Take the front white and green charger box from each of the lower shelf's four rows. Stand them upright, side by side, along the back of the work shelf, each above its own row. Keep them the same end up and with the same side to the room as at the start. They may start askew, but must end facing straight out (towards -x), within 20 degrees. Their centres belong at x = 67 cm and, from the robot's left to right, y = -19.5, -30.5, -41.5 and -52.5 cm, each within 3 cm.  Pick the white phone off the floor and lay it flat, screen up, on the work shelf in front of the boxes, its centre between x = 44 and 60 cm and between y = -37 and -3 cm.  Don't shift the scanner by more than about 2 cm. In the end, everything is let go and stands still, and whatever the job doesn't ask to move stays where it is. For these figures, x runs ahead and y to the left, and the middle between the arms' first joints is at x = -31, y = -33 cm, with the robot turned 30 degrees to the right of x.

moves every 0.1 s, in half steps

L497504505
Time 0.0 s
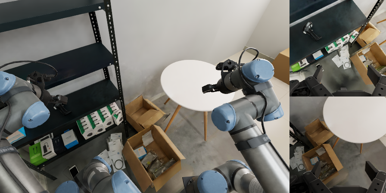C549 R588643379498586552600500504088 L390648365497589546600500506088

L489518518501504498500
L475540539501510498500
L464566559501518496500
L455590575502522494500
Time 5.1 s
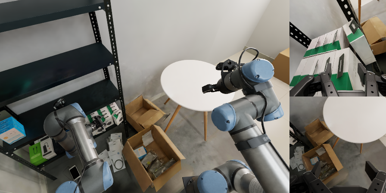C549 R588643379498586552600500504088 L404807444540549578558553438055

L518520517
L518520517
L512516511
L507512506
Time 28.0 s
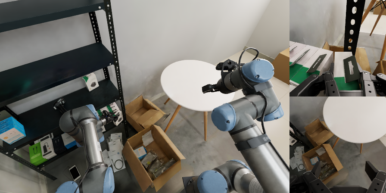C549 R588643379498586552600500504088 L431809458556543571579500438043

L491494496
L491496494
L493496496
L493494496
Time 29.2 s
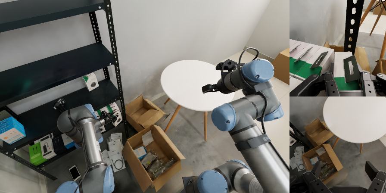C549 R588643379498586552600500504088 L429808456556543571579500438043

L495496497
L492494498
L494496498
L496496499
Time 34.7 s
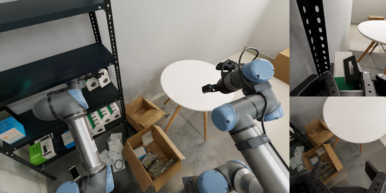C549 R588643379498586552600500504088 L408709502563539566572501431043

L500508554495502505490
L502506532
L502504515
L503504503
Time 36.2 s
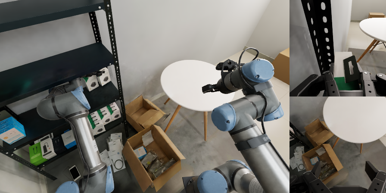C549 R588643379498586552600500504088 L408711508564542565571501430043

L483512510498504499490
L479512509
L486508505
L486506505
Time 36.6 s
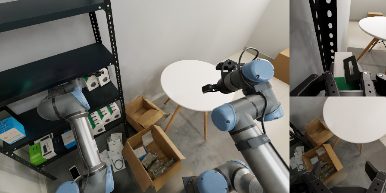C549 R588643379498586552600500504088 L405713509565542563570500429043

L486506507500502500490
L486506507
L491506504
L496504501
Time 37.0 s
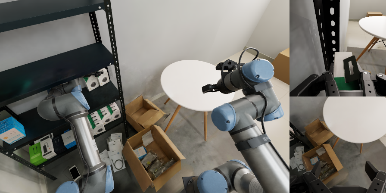C549 R588643379498586552600500504088 L404714510565543563569500428043

L496506501
L496504499
L496502499500500500514
L496500499500500500513
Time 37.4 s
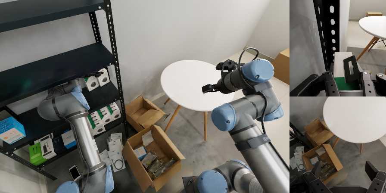C549 R588643379498586552600500504088 L404715510565542563569500428046

L496500501500500500513
L496500501500500500506
hold
hold
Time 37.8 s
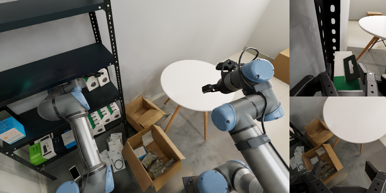C549 R588643379498586552600500504088 L403715510566543562569500428055

hold
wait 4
L503488503505500495500
L507478506509500490500
L508470508512500487500
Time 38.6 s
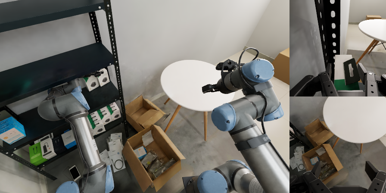C549 R588643379498586552600500504088 L404713511567538564569500428055

L508470508512500487500
L505480505508500492500
L504492501
hold
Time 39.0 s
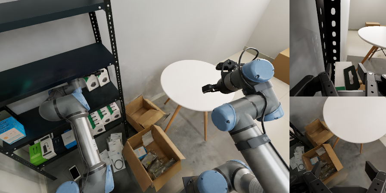C549 R588643379498586552600500504088 L405710512569532565569500428055

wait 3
L499498496501500502500
L499494479507502504500
L497490456516504510500
L497484431525508515500
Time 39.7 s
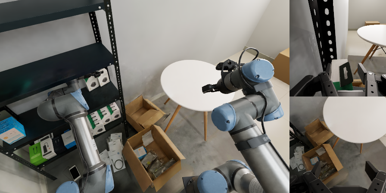C549 R588643379498586552600500504088 L405710507569531566568507427055

L501480409530510518500
L506476392534512521500
L514474377535510524500
L520474371537510524500
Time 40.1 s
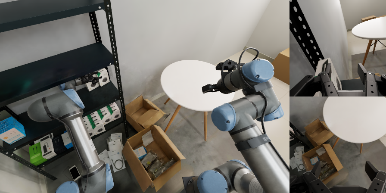C549 R588643379498586552600500504088 L406706487569526567560531426055

L527474366538510522500
L529476373536510522500
L529478388530506520500
L525482412523504516500
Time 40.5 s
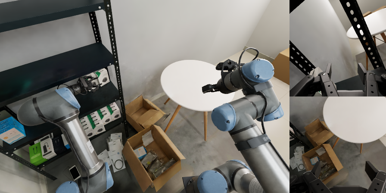C549 R588643379498586552600500504088 L411703467570521568552551431055

L517488444514502510500
L509492475507502504500
L502496494
hold
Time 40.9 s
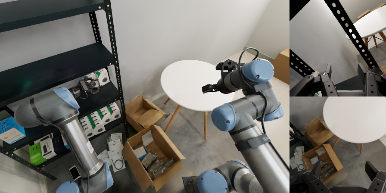C549 R588643379498586552600500504088 L413701460570520569549557434055

hold
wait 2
L503536488
L513628452497502503500
L533738397495504505500
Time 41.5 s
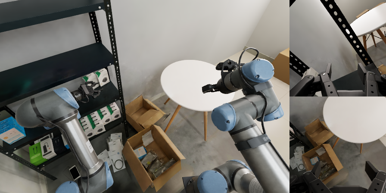C549 R588643379498586552600500504088 L414708457570520569548558434055

L529686414495502503500
L549694385495502503500
L569688357495504503500
L563666370495504503500
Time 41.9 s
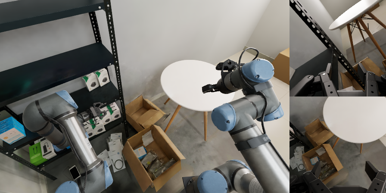C549 R588643379498586552600500504088 L424751432571525566545556431055

L556610389498504501500
L541564424
L536556435
L508514486
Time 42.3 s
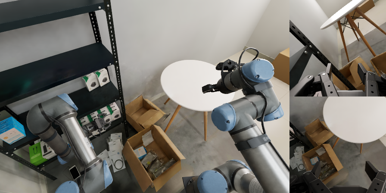C549 R588643379498586552600500504088 L431763419572526565544556430055

hold
hold
hold
hold
L440550517494490507500
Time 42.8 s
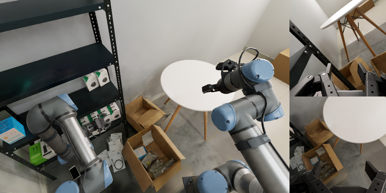C549 R588643379498586552600500504088 L430764419571526565544556430055

L304662539482470522500
L315650536484472521500
L263696514477468525500
L310662489478476519500
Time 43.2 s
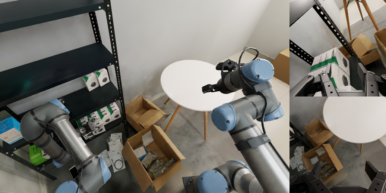C549 R588643379498586552600500504088 L395793424554542572549554432055

L338636488481480516500
L459538491495494505500
hold
hold
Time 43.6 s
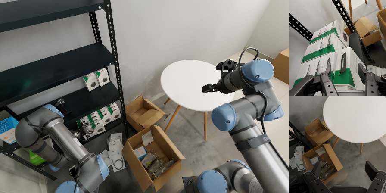C549 R588643379498586552600500504088 L382803422548548573550553432055

hold
hold
L505510505
L508520510
L509526515
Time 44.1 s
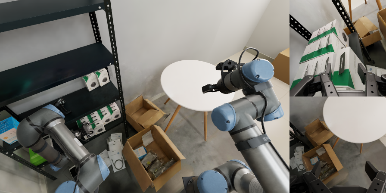C549 R588643379498586552600500504088 L383806423548548573550553432055

L509526513
L509526513500498500500
L509526515
L506520510
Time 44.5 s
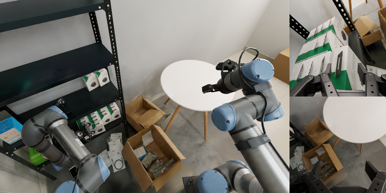C549 R588643379498586552600500504088 L385810426548548573551553432055

L501514504
L498510499
L498510501
L501506498
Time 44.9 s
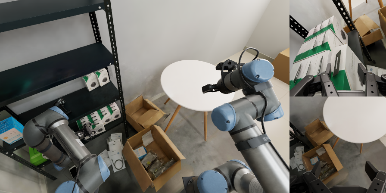C549 R588643379498586552600500504088 L385812426548548574551553432055

L502504492
L506504485
L507502481
L508504479
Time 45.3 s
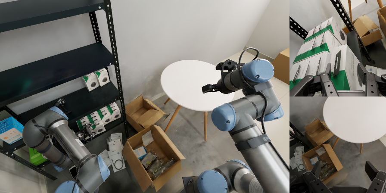C549 R588643379498586552600500504088 L386811424548548574551554433055

L508504477
L510506476
L510506476
L507506483
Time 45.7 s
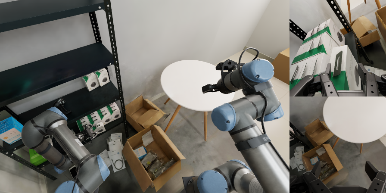C549 R588643379498586552600500504088 L388811421548548574551554433055

L507506483
L507506483
L507506481
L506508485
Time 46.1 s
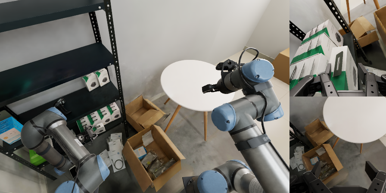C549 R588643379498586552600500504088 L389811418548548574551554433055

L506508485
L506508485
L504508485
L504508486
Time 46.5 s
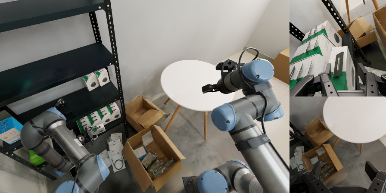C549 R588643379498586552600500504088 L390811416548548574551554433055

L503508488
L503508488
L503508488
L503508490
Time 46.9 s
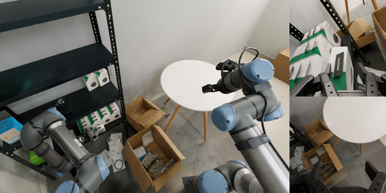C549 R588643379498586552600500504088 L391811415548548574551554433055

L503508490
L502508492
L503508490
L500508492
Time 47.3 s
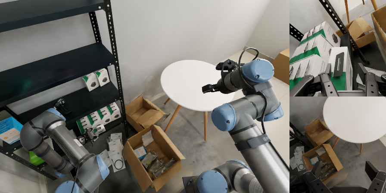C549 R588643379498586552600500504088 L391811414548548574551554433055

L500508492
L500504492505498505500
L500502492512498511500
L500498494517498515500
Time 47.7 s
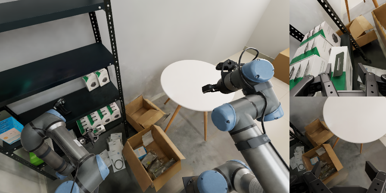C549 R588643379498586552600500504088 L392812413545546576549559435055

L501492496519500515500
L498494499512500509500
L498498499505500503500
hold
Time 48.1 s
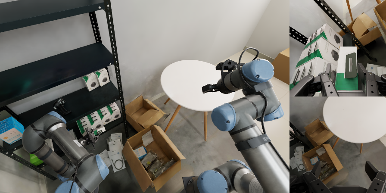C549 R588643379498586552600500504088 L392811412543544579545565439055

hold
hold
L498502501500506494500
L498504501499514487500
L497502503498522483500
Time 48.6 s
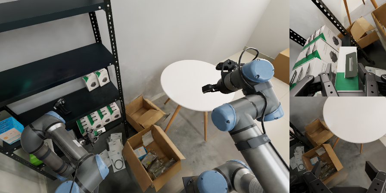C549 R588643379498586552600500504088 L392812412550542576546562436055

L495500503498522483500
L495500503499522481500
L495502503499520481500
L495502505498522483500
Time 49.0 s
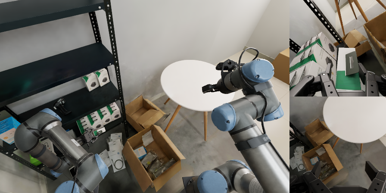C549 R588643379498586552600500504088 L392813413564536568544555429055

L497502505496522482500
L495502505496522482500
L497502503496520482500
L497500503501514490460
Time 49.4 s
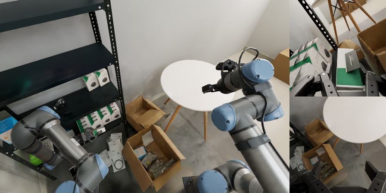C549 R588643379498586552600500504088 L391814413576529558540549422054

L499498502501506496460
L499498502502500501460
L499498502500500500460
L499498502500500500460
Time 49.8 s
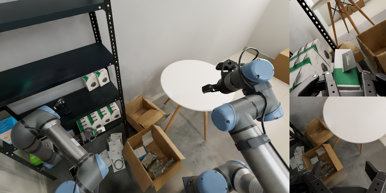C549 R588643379498586552600500504088 L391813413577528557540549422043

L500500500500500500460
hold
hold
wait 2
L507492496
